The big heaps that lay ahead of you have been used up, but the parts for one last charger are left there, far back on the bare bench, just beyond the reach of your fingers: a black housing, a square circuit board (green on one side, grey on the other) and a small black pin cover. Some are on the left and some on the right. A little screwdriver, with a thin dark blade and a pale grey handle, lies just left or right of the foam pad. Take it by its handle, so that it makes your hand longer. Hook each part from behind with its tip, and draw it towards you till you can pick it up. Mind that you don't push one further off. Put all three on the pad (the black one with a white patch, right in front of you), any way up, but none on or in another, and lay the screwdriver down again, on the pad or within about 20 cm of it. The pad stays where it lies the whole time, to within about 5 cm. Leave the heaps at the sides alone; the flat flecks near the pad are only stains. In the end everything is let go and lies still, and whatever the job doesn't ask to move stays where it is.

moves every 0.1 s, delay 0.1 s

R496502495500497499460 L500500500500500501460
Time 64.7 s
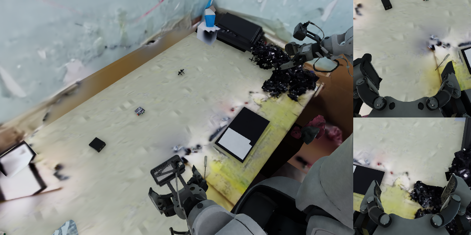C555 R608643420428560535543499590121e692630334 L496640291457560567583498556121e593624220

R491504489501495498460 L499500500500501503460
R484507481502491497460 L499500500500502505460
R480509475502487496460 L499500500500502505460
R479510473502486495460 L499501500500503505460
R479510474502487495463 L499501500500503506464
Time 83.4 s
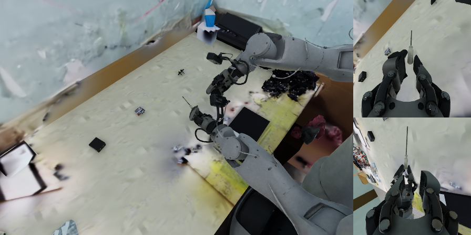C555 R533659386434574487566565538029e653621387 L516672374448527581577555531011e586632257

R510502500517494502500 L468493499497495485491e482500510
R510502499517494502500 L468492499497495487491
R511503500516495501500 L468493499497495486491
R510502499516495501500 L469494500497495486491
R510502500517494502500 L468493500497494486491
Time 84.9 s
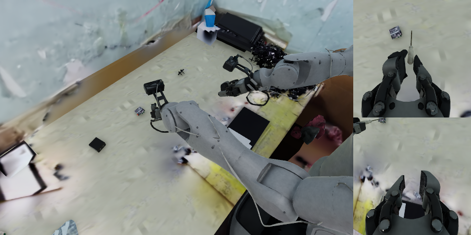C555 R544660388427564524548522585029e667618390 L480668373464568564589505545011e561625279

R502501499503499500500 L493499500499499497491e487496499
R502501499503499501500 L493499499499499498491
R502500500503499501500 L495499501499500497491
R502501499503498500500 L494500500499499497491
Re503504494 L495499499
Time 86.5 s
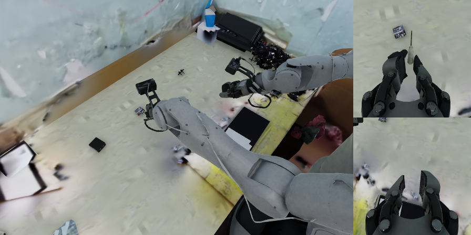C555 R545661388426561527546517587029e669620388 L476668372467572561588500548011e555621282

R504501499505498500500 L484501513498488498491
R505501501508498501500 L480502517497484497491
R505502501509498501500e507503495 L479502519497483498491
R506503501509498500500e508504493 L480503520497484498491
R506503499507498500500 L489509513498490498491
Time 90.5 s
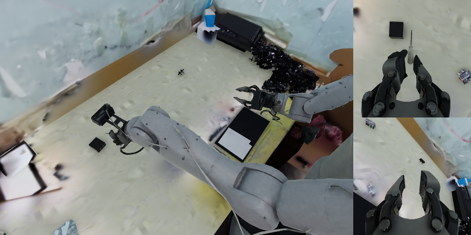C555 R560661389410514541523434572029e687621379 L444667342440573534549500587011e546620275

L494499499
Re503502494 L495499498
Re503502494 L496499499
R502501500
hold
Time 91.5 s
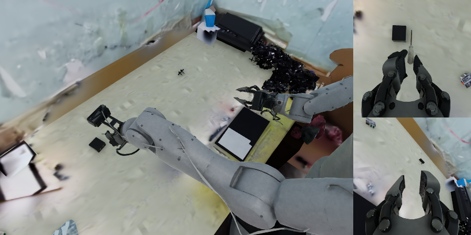C555 R560661389410513541522433571029e688621378 L440668342440572534549500587011e543618275

L469504494500502501491
L469507492500501501491
L472508493500501501491
L485512496
L495515497
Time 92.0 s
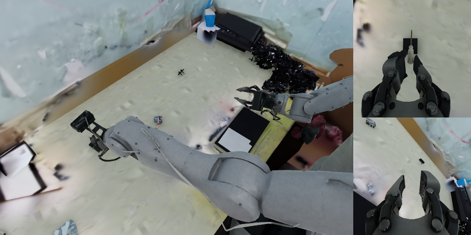C555 R560661389410513541522433571029e688621378 L426671339439570536551500586011e533609277

L507512496
L515507491
L521503487
L526504485
L528504483
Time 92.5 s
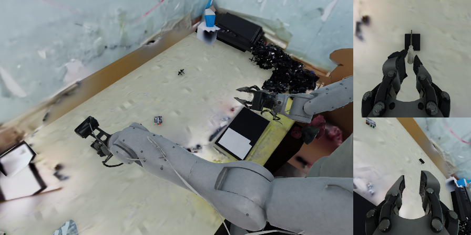C555 R560661389410513541522433571029e688621378 L431674335439570536552500586011e537614273

L528503483
L528502483
L528502483
L528502483
L527503483
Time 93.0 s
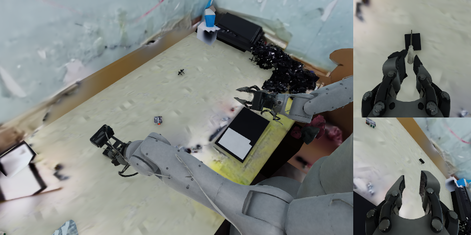C555 R560661389410513541522433571029e688621378 L445674327439570537552501586011e551626263

L521495488
L515488492
L515485503501502500491
L519489511500504499491
L525496518500506499491
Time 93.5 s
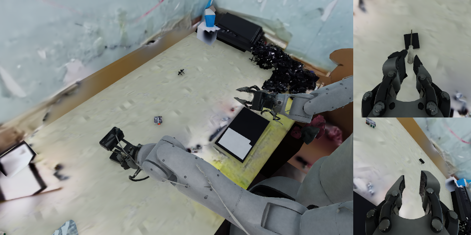C555 R560661389410513541522433571029e688621378 L454669323440571537553500585011e559630258

L528499522500506500491
L530502522499506499491
L530501522499507499491
L530500521499507500491
L530501521499507500491
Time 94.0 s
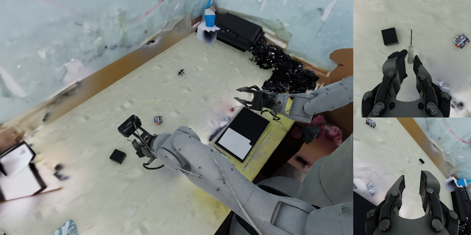C555 R560661389410513541522433571029e688621378 L467668334445571543562500579011e565631259

L530501522499507499491
L530500522499506499491
L530500522500506500491
L530500521500507499491
L530501520499507499491
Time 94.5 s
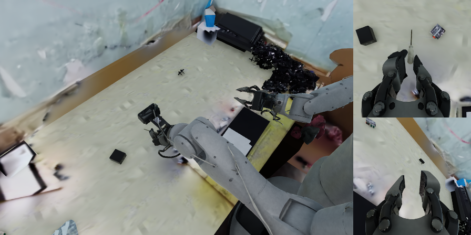C555 R560661389410513541522433571029e688621378 L482668345451572549570500571011e570632260

L528500520499506500491
L519500514500504500491
L515500510500503500491
L515500510499503500491
L516500511500503499491
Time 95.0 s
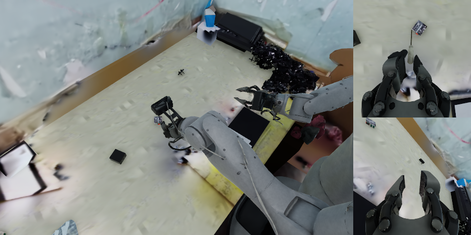C555 R560661389410513541522433571029e688621378 L492668352455573552576500565011e573632261

L512500509500502499491
L510501506
L509500506500502500491
L507500504
L506500504
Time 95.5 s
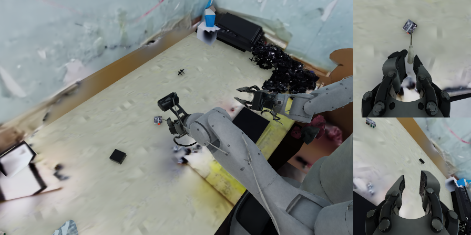C555 R560661389410513541522433571029e688621378 L496668355457573553578500563011e574632262

L507500505499502500491
L507500505
L506500504
L504501502
L502501501
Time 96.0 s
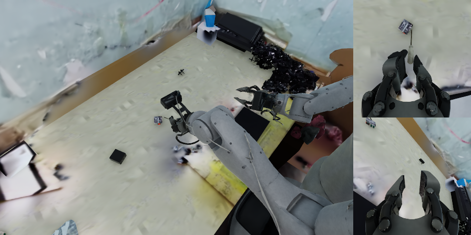C555 R560661389410513541522433571029e688621378 L499668357458573554579500561011e575632262

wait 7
L506500504500502500491
L511500508
L520500514500505500491
L526500519500506499491
L528501520500506499491
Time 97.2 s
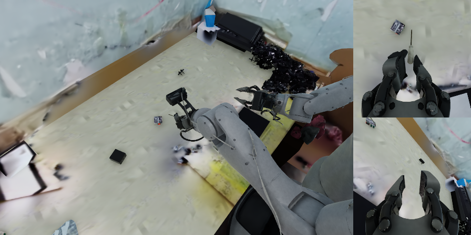C555 R560661389410513541522433571029e688621378 L505668362461573556582500558011e576632263

L527502520499506500491
L523510517499506500491
L521517516500505499491e497500500
L518522509498504498491e495500500
L516524505495504498491
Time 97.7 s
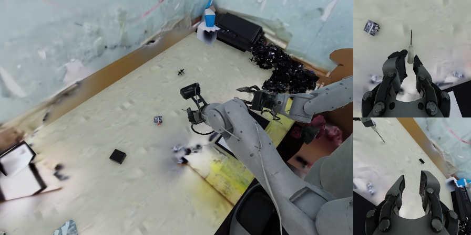C555 R560661389410513541522433571029e688621378 L517673370467575558587500550011e577632266

L511525496490502495491
L509523490487500493490
L504514492491500495490
L503512493493500496490e490498504
L503514491492500495490e488498503
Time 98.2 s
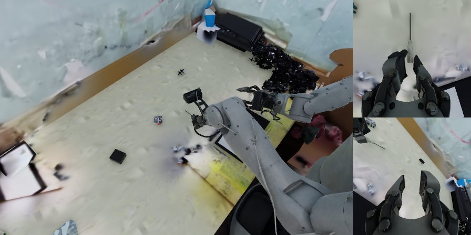C555 R560661389410513541522433571029e688621378 L522683368475585546588500548011e575631269

L503513491492500496490
L502510493493500497490
L502508495495500498491
L502507496496500498491
L502506496496500498491
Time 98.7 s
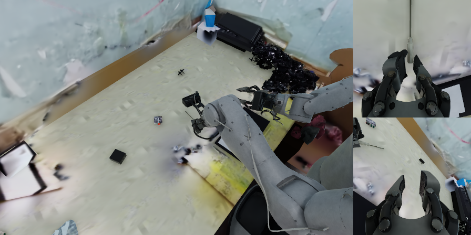C555 R560661389410513541522433571029e688621378 L523688365480591536588500548011e571630272

L502506496497500498491
L502506496497500498491e492499500
L502506495496500498491e491499500
L500504496497501499491
L500502498
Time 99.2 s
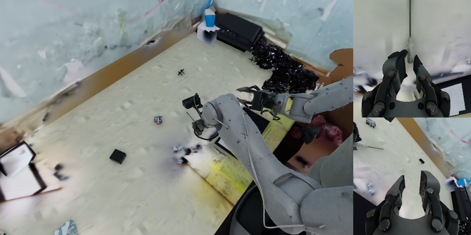C555 R560661389410513541522433571029e688621378 L525691364483594531588500548011e569629273

L500502499
L500502498
L500501498
hold
hold
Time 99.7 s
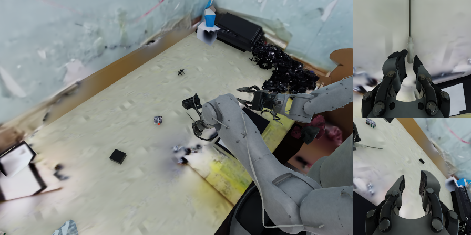C555 R560661389410513541522433571029e688621378 L525691363484594530588500547011e568629273

hold
L500500500500500500517
L500500500500500500517
L500500500500500500513
hold
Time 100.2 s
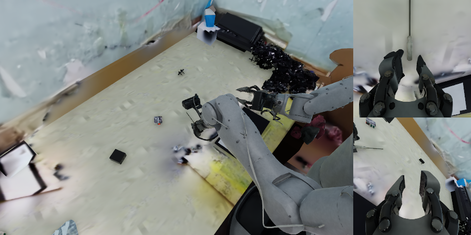C555 R560661389410513541522433571029e688621378 L525691363484594530588500547025e568629273

hold
hold
hold
L498499505497500498500
L495498509494500497500
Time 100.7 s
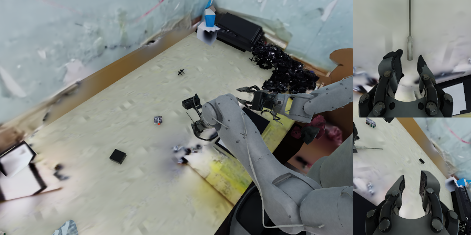C555 R560661389410513541522433571029e688621378 L525692363484594529588500547026e568628274

L492496515493500496500
L493497514493499496500
L494497512494499497500
L495498510495500497500e483484519
L495498508496500498500e484486514
